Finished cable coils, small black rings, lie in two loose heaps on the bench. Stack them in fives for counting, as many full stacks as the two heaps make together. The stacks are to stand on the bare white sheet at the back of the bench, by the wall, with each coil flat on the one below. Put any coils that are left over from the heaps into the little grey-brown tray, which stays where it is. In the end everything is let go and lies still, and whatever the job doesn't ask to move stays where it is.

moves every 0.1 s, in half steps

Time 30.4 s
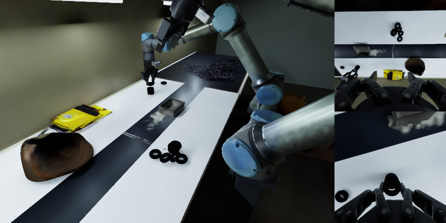C530 R468614548500600500431500428049 L494530408460588524451501413087

hold
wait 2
R501514498
R501526496
R501528498
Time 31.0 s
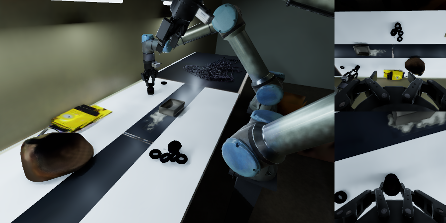C530 R468617548500600500431500428049 L494530408460588524451501413087

R501522498
R500514500500500500516
R503510499500500500516
R503504499500500500516
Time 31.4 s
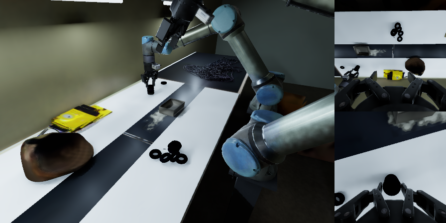C530 R468619547500600500431500428061 L494530408460588524451501413087

R503502499498500499507
R500474500
R500448500
R506422517
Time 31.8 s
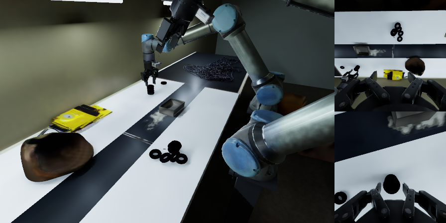C530 R468614547501600499431500428064 L494530408460588524451501413087

R512416535
R512444530
R505474515
R500496500
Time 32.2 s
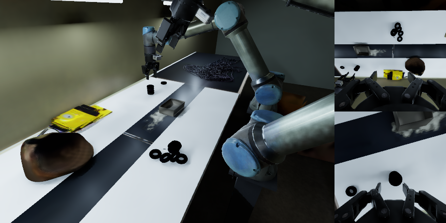C530 R470605552500600499431500428064 L494530408460588524451501413087

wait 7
R503504514500498500500
R515520551500492500500
R531540599500484500500
R552564640500478500500
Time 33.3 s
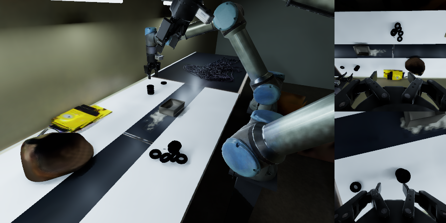C530 R473609563500600500436500423064 L494530408460588524451501413087

R567574660501474498500
R579578665501474498500
R579572652501476498500
R571562623498480499500
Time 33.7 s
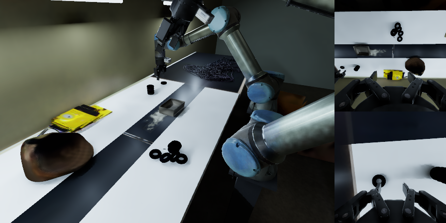C530 R486621591500600500448500414064 L494530408460588524451501413087

R549542579498486499500
R523522535498494499500
R507510509
R503508499
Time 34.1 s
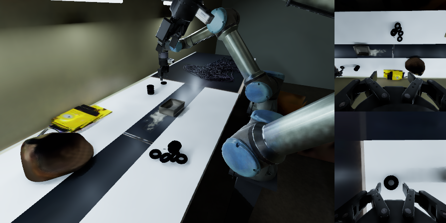C530 R490624598500600500452500412064 L494530408460588524451501413087

R503506499
R503506499
R502506501
R502506501
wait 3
R500512500
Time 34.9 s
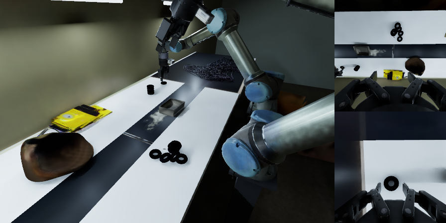C530 R491625598500600500452500412064 L494530408460588524451501413087

R500524500
R502532501
R502532501
R502522501
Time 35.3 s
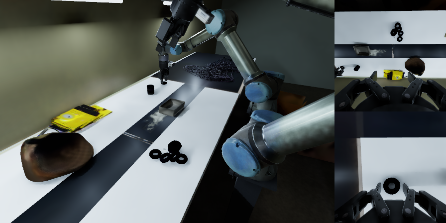C530 R491630598500600500452500412064 L494530408460588524451501413087

R500516500
R500512500
R500510500500500500495
R500506500500500500495
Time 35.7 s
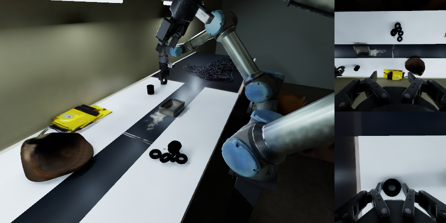C530 R491632598500600500452500412062 L494530408460588524451501413087

R500500500500500500466
R500498500500500500471
R500496500500500500473
R500496500500500500481
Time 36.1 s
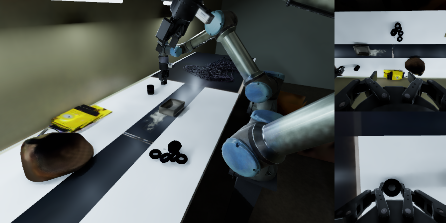C530 R491632598500600499452500412049 L494530408460588524451501413087

R499470502500500500481
R499444502502500501481
R492418488
R486412475
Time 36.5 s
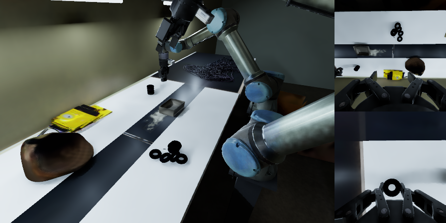C530 R491623597501600500452500412049 L494530408460588524451501413087

R480410462
R480410462
R486440475
R493470491
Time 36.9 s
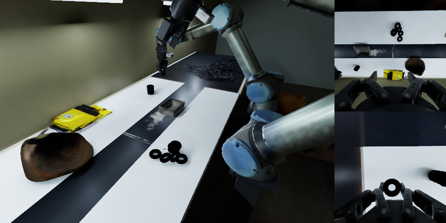C530 R488611591500600500452500412049 L494530408460588524451501413087

R497494501
R499496502
R499496502
hold
hold
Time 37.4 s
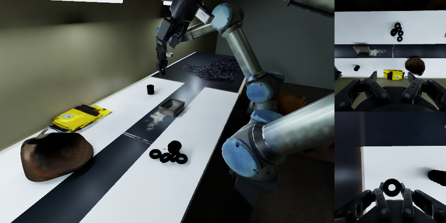C530 R488610591500600500452500412049 L494530408460588524451501413087

hold
R469500447
R409502328
R367502214
R405502282
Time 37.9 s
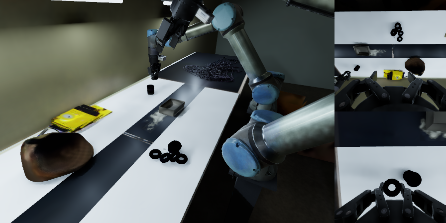C530 R473611560500600500452500412049 L494530408460588524451501413087

R446500351
R481500443
R485502454
hold
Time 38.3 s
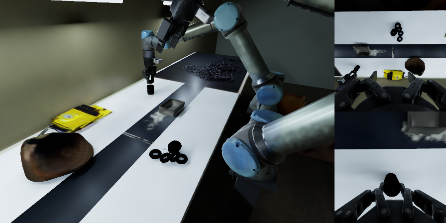C530 R468611547500600500452500412049 L494530408460588524451501413087

hold
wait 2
R500512500
R500524500
R500522500
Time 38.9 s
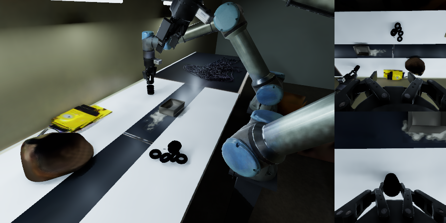C530 R468612547500600500452500412049 L494530408460588524451501413087

R502520501
R500516500
R500516500498500499515
R501512498498500499515
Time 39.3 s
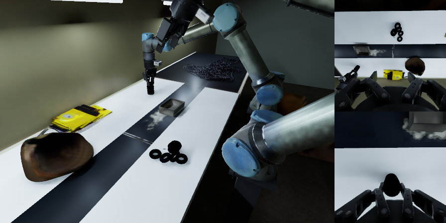C530 R468614547500600500452500412053 L494530408460588524451501413087

R501508498498500499515
R501506498500500500507
R500480500
R500454500
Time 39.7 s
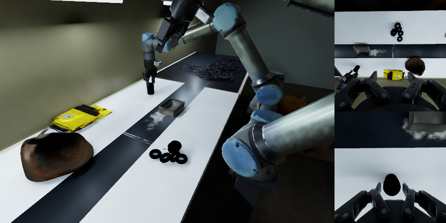C530 R468613547500600500452500412064 L494530408460588524451501413087

R517424506500500500524
R531416514500500500524
R529444513500500500522
R512476507500500500509
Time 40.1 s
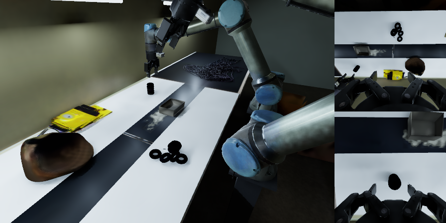C530 R472601549500600500452500412088 L494530408460588524451501413087

hold
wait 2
R523486517
R583450562
R666412610
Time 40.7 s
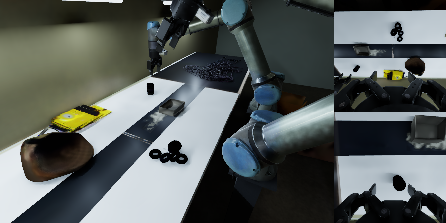C530 R481596556500600500452500412088 L494530408460588524451501413087

R729390628
R752396609
R729416574
R657452536
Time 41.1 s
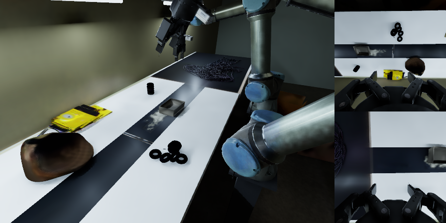C530 R523579574500600500452500412088 L494530408460588524451501413087

R574480513
R516496502
R500500500
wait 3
L495520502496502499500
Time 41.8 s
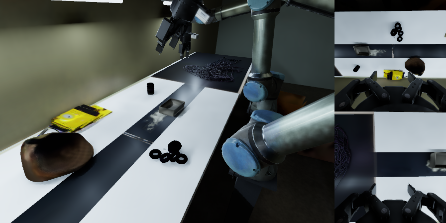C530 R528577575500600500452500412088 L494530408460588524451501413087

L485576505486510492500
L478654502475522482500
L479720492466534472500
L495756473464538465500
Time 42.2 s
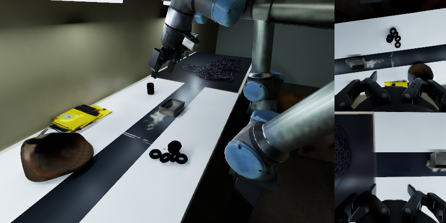C530 R528577575500600500452500412088 L491558407474595514439494421087

L519762451466540461500
L539742438472538461500
L549692439481532467500
L540622457490520477500
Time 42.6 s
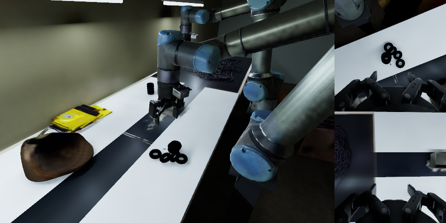C530 R528577575500600500452500412088 L497599397497600501422498437087

L521554478495508490500
L504514495
hold
hold
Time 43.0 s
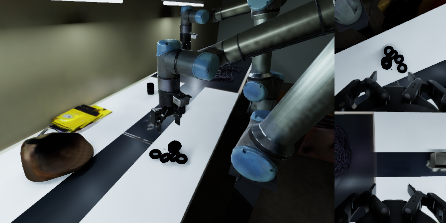C530 R528577575500600500452500412088 L498603396500600500421500439087

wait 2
L504510500504502501500
L514530497509506504500
L527554495516512508500
L537566493519514512500
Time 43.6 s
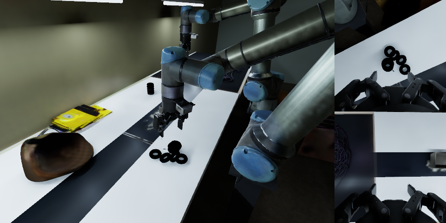C530 R528577575500600500452500412088 L501609395497600506418501443087

L539562493519514512500
L530542494514510509500
L516518498507506505500
L504504500
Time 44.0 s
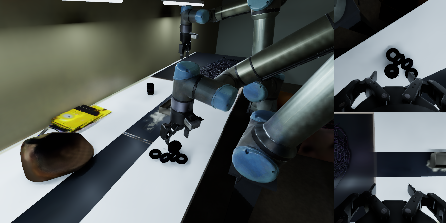C530 R528577575500600500452500412088 L506617394492599514415501448087

hold
hold
hold
hold
L499510502498500499476
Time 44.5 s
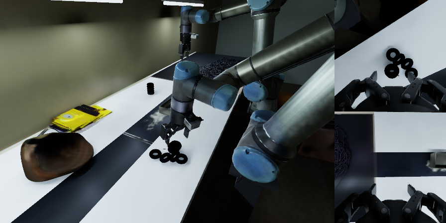C530 R528577575500600500452500412088 L506617394492599514415501448087

L499522504494500498476
L499526504494500500478
L499528504496500500493
L499530502
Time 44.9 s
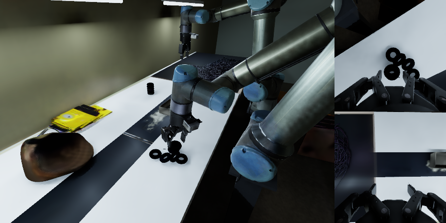C530 R528577575500600500452500412088 L506621395492599511415499448063

L499524502
L500516500
L500512500
L500510500500500500495
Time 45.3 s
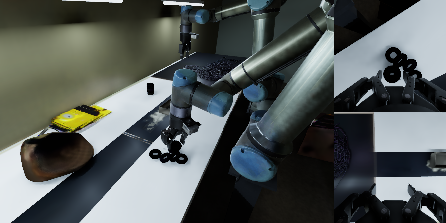C530 R528577575500600500452500412088 L506624395493599511415499448063

L500506500500500500495
L500500500500500500466
L500500500500500500471
L501498498500500500472
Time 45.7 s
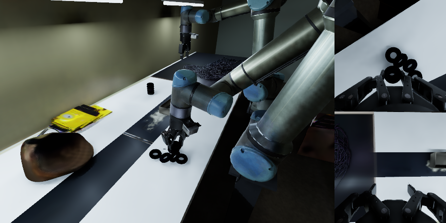C530 R528577575500600500452500412088 L506624395493599511415499448048

L501498498500500500482
L503472497486500491482
L504448495475500482482
L491420514478500485490
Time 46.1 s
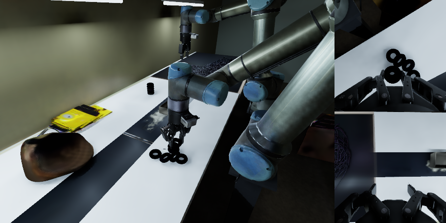C530 R528577575500600500452500412088 L506618395499600502415500448048

L480420529491500495490
L481446527
L492478510
hold
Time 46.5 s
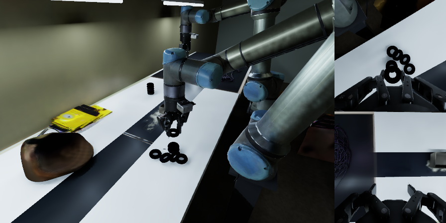C530 R528577575500600500452500412088 L504610399500600500415500448048

hold
L493498506
L478490524
L453478551500496500490
L430470578
L410470603500492500490
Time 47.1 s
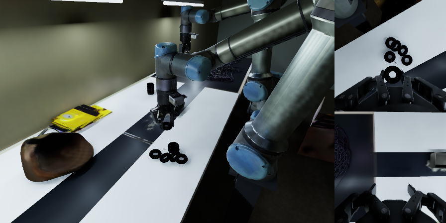C530 R528577575500600500452500412088 L494606408500600500416500446048

L392474626500494500490
L380482647498492499490
L374494662498492499490
L374510673498490499490
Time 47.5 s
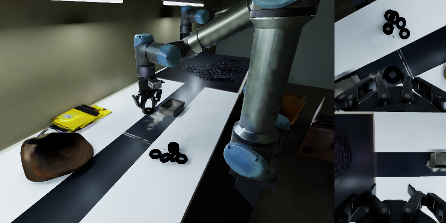C530 R528577575500600500452500412088 L473603435500600500419500442048

L377528678500490500490
L382546680500492500490
L393560673500492500490
L408568662500492500490
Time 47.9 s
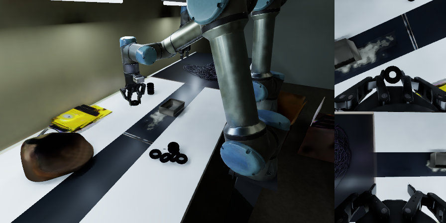C530 R528577575500600500452500412088 L452611467500600500422500438048

L423574646500492500490
L439574627498492499490
L454568604498494499490
L469556576
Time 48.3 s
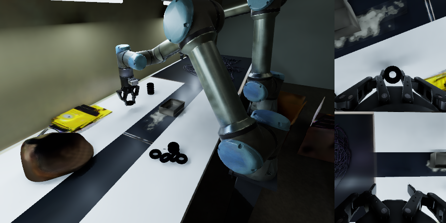C530 R528577575500600500452500412088 L441624489500600500425500434048

L482536547
L493518519
L498506506
hold
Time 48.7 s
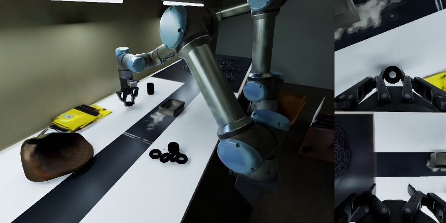C530 R528577575500600500452500412088 L439627494500600500425500434048

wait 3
L501512498
L503524499
L502526501
L500522500
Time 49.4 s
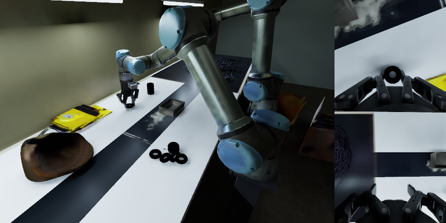C530 R528577575500600500452500412088 L439630493500600500425500434048

L500512500500498500516
L500506500500498500516
L501502498500498500516
L500502500500500500508
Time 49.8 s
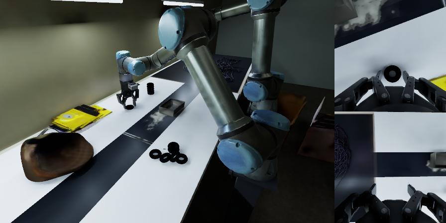C530 R528577575500600500452500412088 L439631493500600500425500433064

L500476500
L500448500
L510422485
L520414471
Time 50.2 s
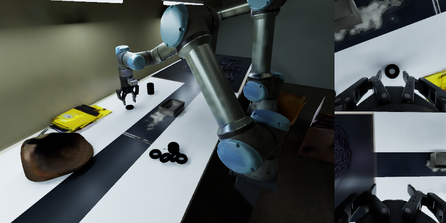C530 R528577575500600500452500412088 L440623492500600499425500433064

L519442473
L507474488
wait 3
L503496493
L510490474500504500500
